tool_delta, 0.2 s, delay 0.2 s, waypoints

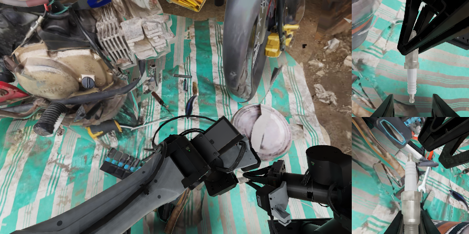R 210 514 30, -73 66 19, -25 -51 82, 16. L 144 484 28, 60 78 -19, 22 -39 -89, 37. Camera 715, 1 92 39, 100 -1 0

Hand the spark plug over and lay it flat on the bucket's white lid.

R494537464505501510484 L469452497506491504501
